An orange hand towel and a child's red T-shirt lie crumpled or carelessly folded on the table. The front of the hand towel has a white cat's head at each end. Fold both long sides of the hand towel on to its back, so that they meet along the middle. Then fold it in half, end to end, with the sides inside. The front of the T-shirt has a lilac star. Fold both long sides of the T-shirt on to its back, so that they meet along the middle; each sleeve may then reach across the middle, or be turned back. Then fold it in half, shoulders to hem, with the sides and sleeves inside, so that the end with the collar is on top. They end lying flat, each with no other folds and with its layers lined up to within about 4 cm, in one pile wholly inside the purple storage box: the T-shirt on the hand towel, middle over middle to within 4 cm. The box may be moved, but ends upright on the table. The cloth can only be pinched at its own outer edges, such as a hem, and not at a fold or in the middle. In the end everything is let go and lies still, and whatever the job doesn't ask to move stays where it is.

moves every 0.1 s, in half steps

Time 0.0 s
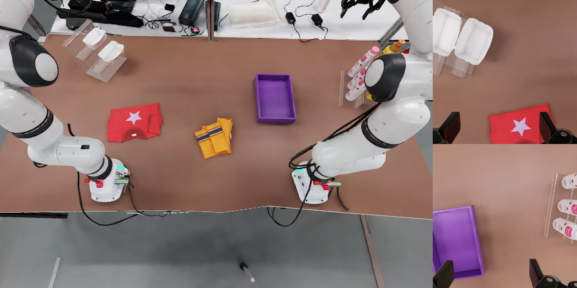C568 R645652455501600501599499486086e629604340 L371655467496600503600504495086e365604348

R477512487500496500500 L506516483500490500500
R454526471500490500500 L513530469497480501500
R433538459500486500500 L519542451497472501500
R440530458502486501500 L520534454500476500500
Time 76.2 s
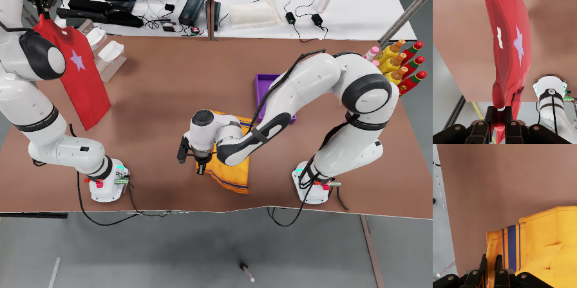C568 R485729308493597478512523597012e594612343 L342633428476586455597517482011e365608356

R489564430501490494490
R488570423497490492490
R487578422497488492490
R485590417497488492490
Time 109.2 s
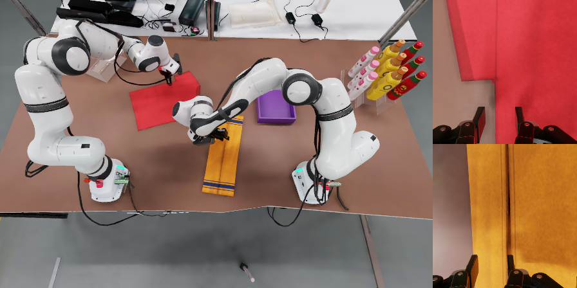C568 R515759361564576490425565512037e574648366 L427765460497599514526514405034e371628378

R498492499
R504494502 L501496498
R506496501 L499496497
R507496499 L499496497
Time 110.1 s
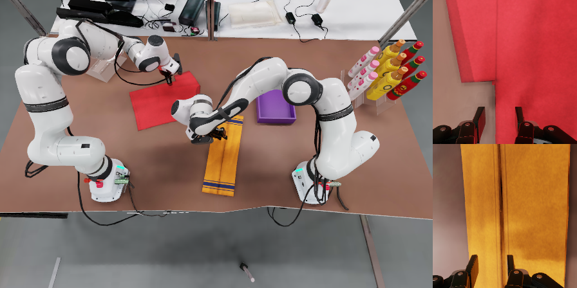C568 R512759362561579491423562514037e574647365 L428765461497599513526514404034e371628378

R487474500500498513500 L496496498
R490478497500498513500 L496496498
R495480497500498513500 L496496498
R495482496500496513500 L496496498
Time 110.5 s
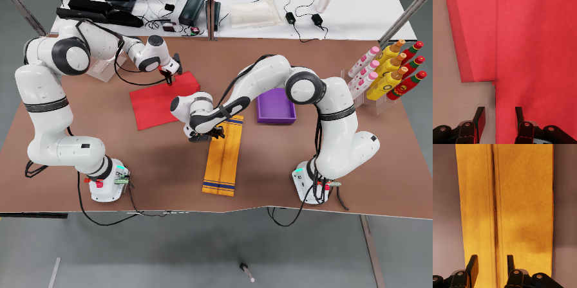C568 R508756362555583491418556514037e575645365 L428765461497599514526514404034e371628378

R502484496500496509500 L496496498
R507488495499496506500 L496498498
R509492495 L497498496
R510494494 L495500496
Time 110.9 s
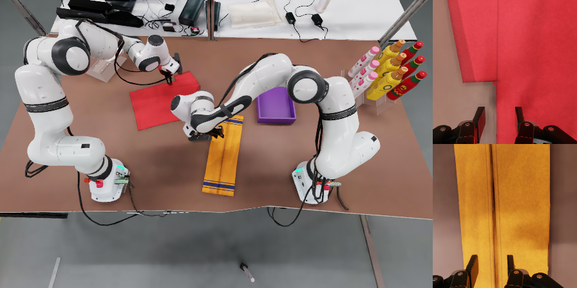C568 R507755363553584491417554514037e576643365 L428765461497599514526514405034e371628378

R512494494 L495500496
R511494496 L495502497
R510494498 L495502497
R507494499 L496502498
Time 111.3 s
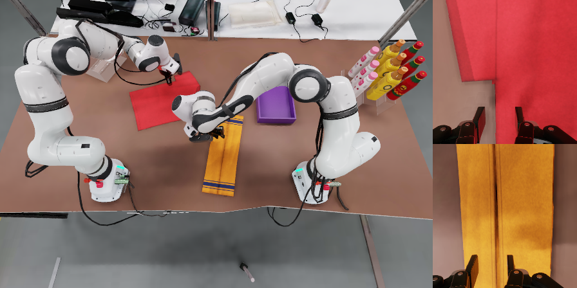C568 R508755362553584491417553513037e578642366 L427765460497599514526514404034e371628378

R504496500
hold
hold
hold
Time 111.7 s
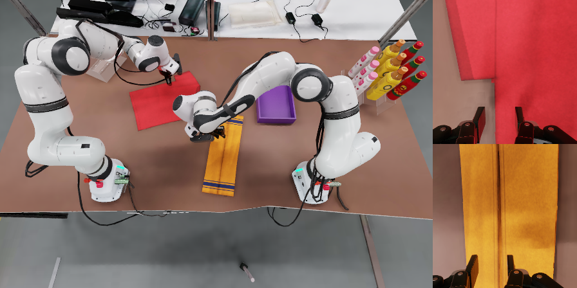C568 R509754362553585492416553513037e579641365 L427765460496599514526514404034e371628377

R496502500
hold
hold
hold
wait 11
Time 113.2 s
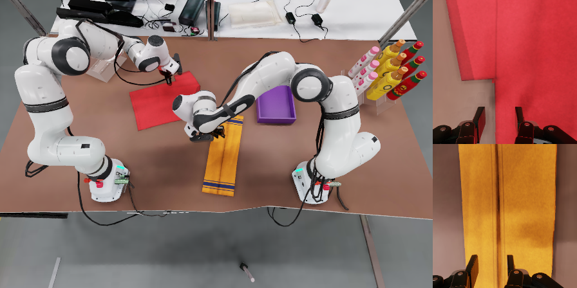C568 R508754362552585492416553513037e578641365 L427765460496599514526514405034e371628377

hold
hold
hold
hold
hold
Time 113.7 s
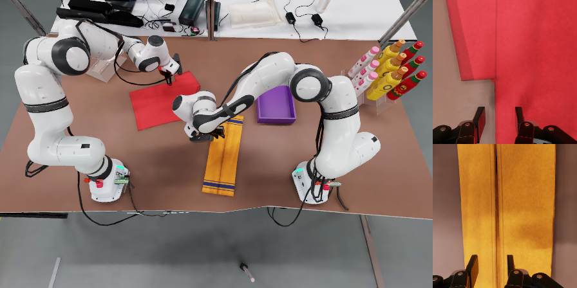C568 R508754362552585491416553513037e578641366 L427765460497599514526514405034e371628377

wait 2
R503496499
R520494523504508502500 L500506500
R540490546507518503500 L500510500
R556488567510526507500 L499516502
R554486562510524507500 L502516501
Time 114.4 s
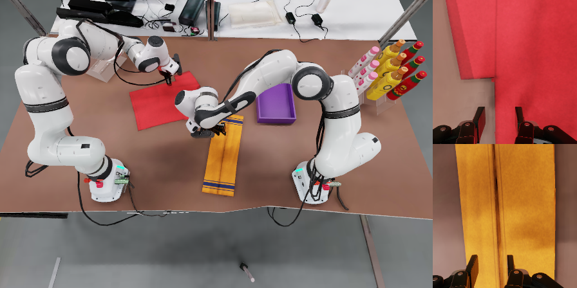C568 R510755366552585490417553517037e580641367 L427765460496599514526515405034e371628377

R563484562512526508500 L504518502
R569482556514528509500 L505522503
R573478555515530510500 L507526503
R565480540514526507500 L507526503
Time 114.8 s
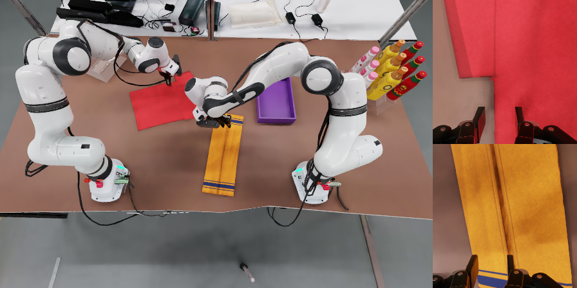C568 R518754379546587486418548530037e589637371 L426766460496599514526515405034e372628378

R568478544514526507500 L509524504
R569480547514528507500 L508520506
R572480553515532510500 L508516506
R562482541514526507500 L507514508
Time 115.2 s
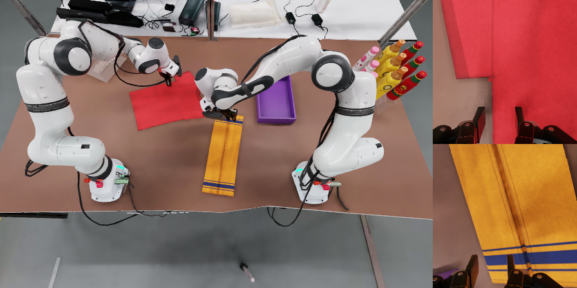C568 R525752388542590484421544542037e597633371 L426767460496599514526515405034e372629378

R568482544514526507500 L507514508498500499466
R567482546514528507500 L507514508498500499466
R570482552516532508500 L507514508498500499467
R562484541513526506500 L508512506498500499481
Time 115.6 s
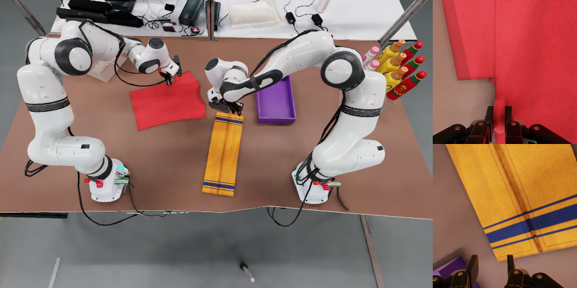C568 R531751396537591484424540551037e603629371 L426768460496599514526515405012e372629378

R565484545513528506500 L508510502498500499489
R566484547514528507500 L506510501498500499489
R571484555516532508500e543450461 L506510501498500499489
R562484541513526506500 L506510501
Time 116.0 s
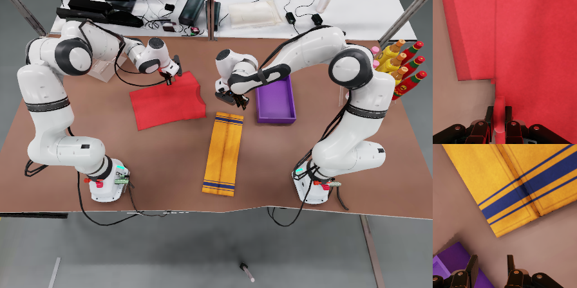C568 R540750407531593483430535563037e610626370 L426768461496599514526515405012e372629379

R568484544513528504500 L506510501
R566482547515528505500 L506510501
R571482555517532506500 L506510501
R562484541513526504500 L506510501
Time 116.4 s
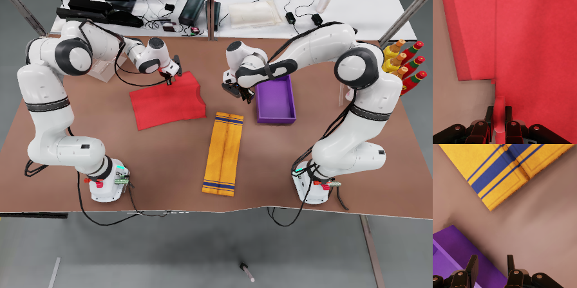C568 R546748415527595483436530571037e614624369 L426768461496599514526515405012e372629379

R564484542513528504500 L506480496508500502490
R564484547513530506500 L507452495518500504490
R567484555514532507500 L507422490526500506490
R558484541513528506500 L499420484522500509490
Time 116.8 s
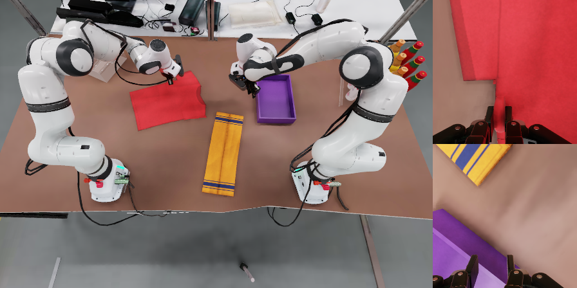C568 R554747424522596484445526579037e618622368 L429766462496598520526521406012e373629378

R551486532512524503500 L492402465526500510490
R542486523510522503500 L488394452530500512490
R539486521510520503500 L488388438532498511490
R531486513510518503500 L486406442524498510490
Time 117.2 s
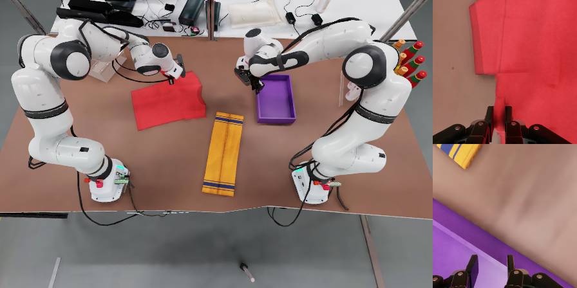C568 R559746431518597485451522584037e621622368 L431756460492594534524535409012e377620369

R539486525510520503500 L486422433522498509490
R548484534512524503500 L488438428524498510490
R556484545511528505500 L490450420526498510490
R559482553513530506500 L495454413527498509490
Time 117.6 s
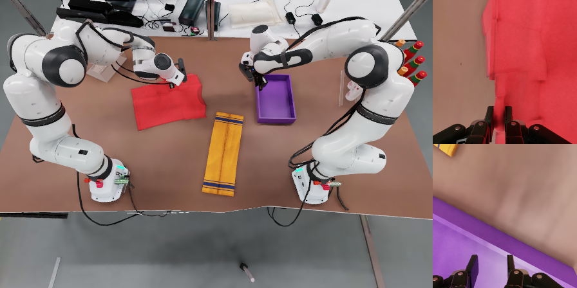C568 R565746437515598487459518589037e624621367 L434748450489588546523548415012e380613359

R557480557513530506500 L495460413527498509490
R555480556513530506500 L491466418526498510490
R548480548511528505500 L487472422526496510490
R542482542511526505500 L487478425526496510490
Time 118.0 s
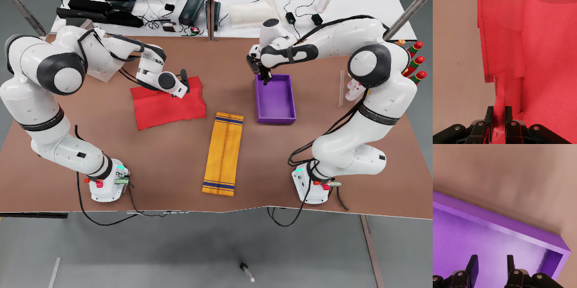C568 R573744447510599490469513594037e627621367 L437748439487581557521558421012e384610352

R537484538509524504500 L489488421521496508490
R534484536509524504500 L494498417514498507490
R534486536508522506500 L491516436509498504490
R534488536508522506500 L486532455506498505490
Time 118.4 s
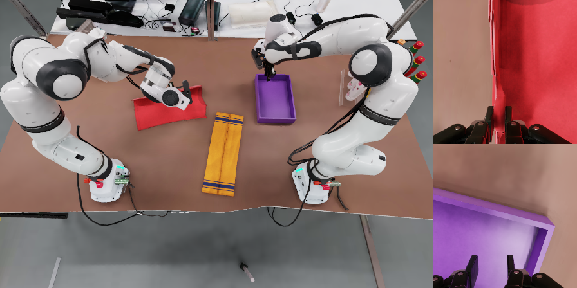C568 R578743452508599492476510596037e629621368 L439751429485578561520562425012e387609350

R531490533508522506500 L481540480505498504490
R529492532506522505500 L479550497
R524494529506520505500 L483538503
R522496528506520505500 L488522507
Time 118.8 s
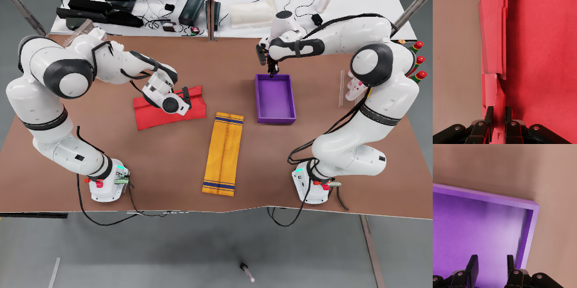C568 R583741458506600494483507598037e631621368 L437759425485577561520563425012e389611353

R521498530505520507500 L492504512504498502525
R521500530505520507500 L493494510504498502525
R522502533505520507500 L498478481487498498525
R520504532505520507500 L506462456472498493516
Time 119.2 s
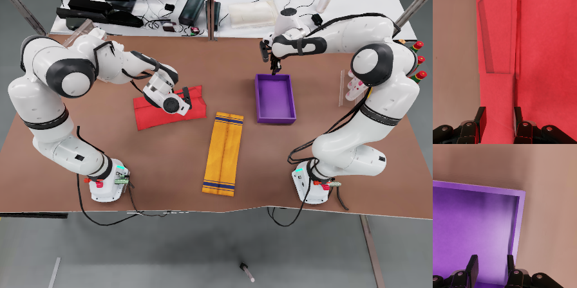C568 R587741462505600496489504599037e632622368 L438760425485579559521561424034e389612353

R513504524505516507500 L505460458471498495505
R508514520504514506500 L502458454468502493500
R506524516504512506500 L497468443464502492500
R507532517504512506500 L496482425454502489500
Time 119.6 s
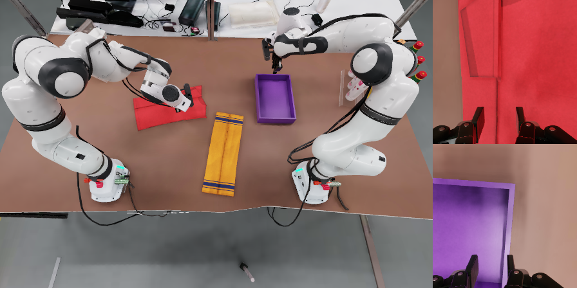C568 R589742464503600497493503600037e633623369 L442758418489589543525545414036e386610352

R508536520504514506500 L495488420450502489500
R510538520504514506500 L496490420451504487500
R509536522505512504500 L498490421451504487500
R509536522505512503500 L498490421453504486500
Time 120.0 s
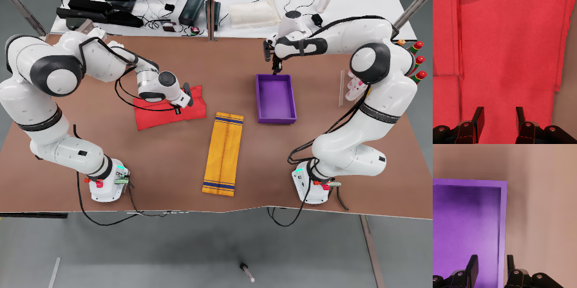C568 R590747466501600497496503600037e634626371 L444759407495598517528518406036e382609352

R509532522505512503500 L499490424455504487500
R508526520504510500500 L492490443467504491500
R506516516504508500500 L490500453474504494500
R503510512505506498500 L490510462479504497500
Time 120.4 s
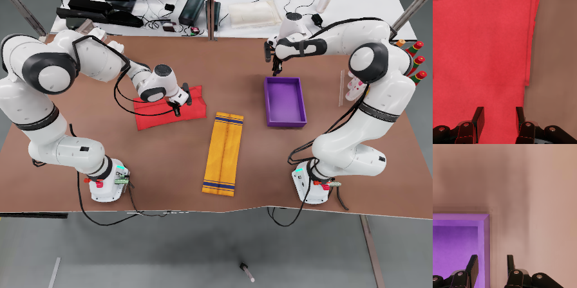C568 R591750468499600497499503600037e635628373 L445759401501600501528501404036e379609353

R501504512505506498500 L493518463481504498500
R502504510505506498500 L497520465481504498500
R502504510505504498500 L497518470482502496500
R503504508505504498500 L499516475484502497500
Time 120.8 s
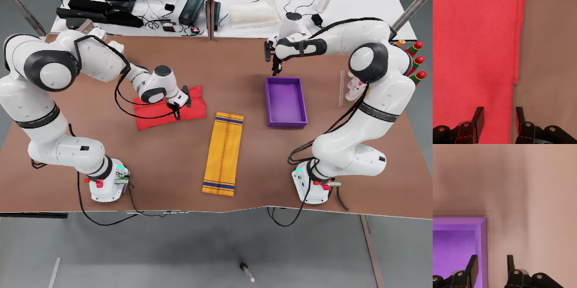C568 R591750468499600498499502600037e635628373 L445762397502600495527494404036e378610355

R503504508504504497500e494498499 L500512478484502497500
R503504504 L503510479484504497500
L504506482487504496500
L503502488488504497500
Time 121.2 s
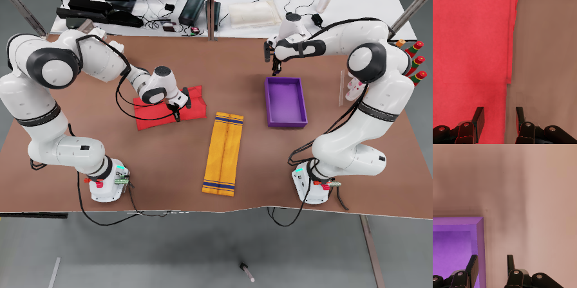C568 R591751469500600499501501600037e634628374 L445764395503599490527490404036e378611358

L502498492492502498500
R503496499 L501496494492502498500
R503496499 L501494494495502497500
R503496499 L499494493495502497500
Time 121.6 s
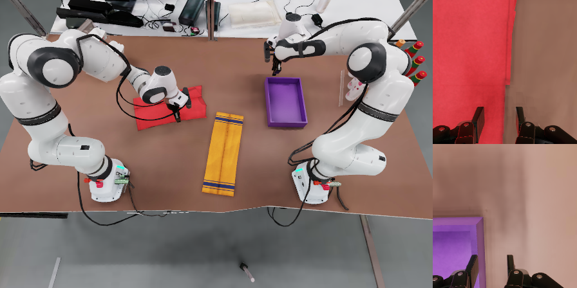C568 R591751469500600499501501600037e634628374 L445765394503599489527488405036e378612359

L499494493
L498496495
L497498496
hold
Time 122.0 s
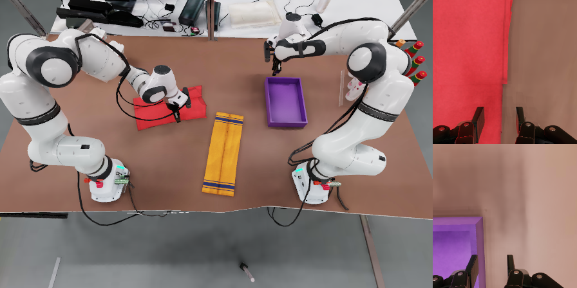C568 R591751469500600499501501600037e634628374 L445764394504599487526486405036e377612359

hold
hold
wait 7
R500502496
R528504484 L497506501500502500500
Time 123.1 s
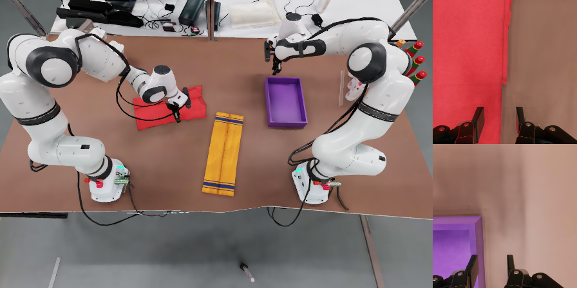C568 R592751469500600499501501600037e634628373 L445764394504599487526486405036e377612359

R553504473 L499514502
R557504470 L498516504500504500500
R569502462 L499522506
R576502459 L501530507500506500500
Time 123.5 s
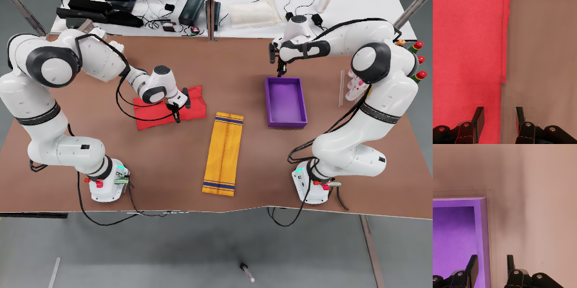C568 R599751467502600499502501600037e636626371 L445765393504599486526486404036e377612359

R560502463 L501530507
R536500471 L505526509
R512498479 L508520511
R494516488502498505500 L509516513504504500464
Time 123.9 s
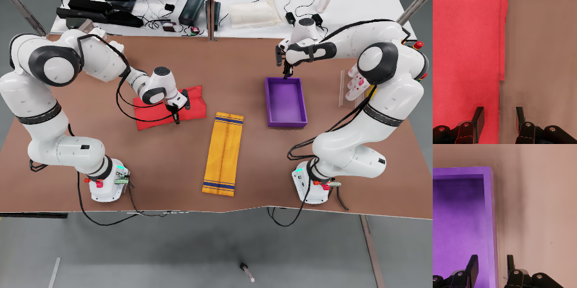C568 R608752463502600499502501600037e639623368 L444767392503599485525484404036e377613360

R488534492502498505500 L510514516504504500464
R490552493 L510512516504504500464
R492566498 L510510512503500499479
R490556502500498504492 L509508509501498498489
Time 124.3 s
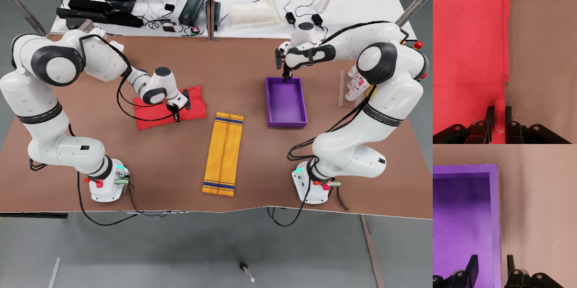C568 R608757461501600499502501600037e639624368 L445768394503599487522486403012e378613361

R489544508503498504492 L505508504500498500489
R490528511503498504493 L500508500500498500489
R491518514 L500506496
R492514512 L499506493
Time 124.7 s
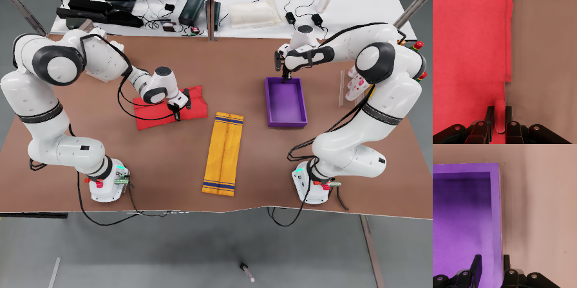C568 R608759461501600499502501600029e639625370 L446768395504599488522487403012e378614362

R492514512 L497506492
R493514510 L496506494
R492512507 L496506494
R495508506 L496506494
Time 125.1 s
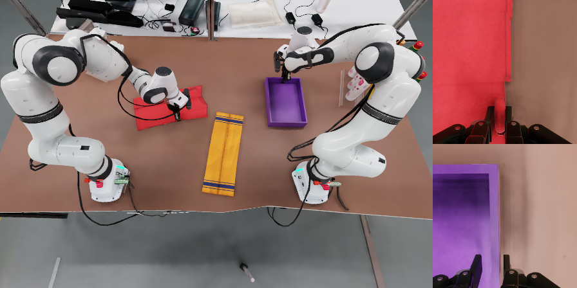C568 R607761461500600500500500600029e640626371 L446768395504599488523487403012e378614362

R497502507 L496506494
R497498507500502500492 L495476496487498498490
R498496504500502500492 L496446500478498496490
R497496501500500500492 L495416502468498493490
